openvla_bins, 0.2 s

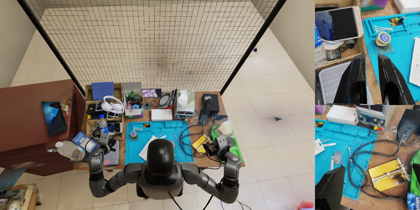R 297 209 908, -34 -32 88, 93 -28 25, 80. L -262 212 982, 31 -31 90, 95 15 -28, 13. Camera 1118, 2 -50 -86

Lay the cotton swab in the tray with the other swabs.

128 128 128 128 128 128 255 134 130 141 123 132 128 38
